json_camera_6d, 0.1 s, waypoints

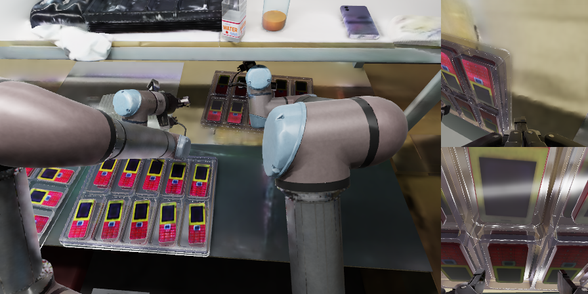R 159 -258 1007, 14 -16 98, -99 -12 12, 88. L -134 -173 932, 44 -17 88, -88 13 46, 0. Camera 754, -4 -56 -83
{"right": {"position": [0.159, -0.258, 1.007], "rotation": [-0.094, 0.980, 0.176, -0.985, -0.117, 0.123], "gripper": 0.088}, "left": {"position": [-0.134, -0.173, 0.932], "rotation": [0.193, 0.977, 0.087, -0.876, 0.132, 0.464], "gripper": 0.000}}

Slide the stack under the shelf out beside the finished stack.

{"right": {"position": [0.188, -0.342, 1.062], "rotation": [-0.128, 0.978, 0.164, -0.980, -0.150, 0.129], "gripper": 0.088}, "left": {"position": [-0.103, -0.217, 0.984], "rotation": [0.179, 0.981, 0.077, -0.891, 0.128, 0.436], "gripper": 0.000}}
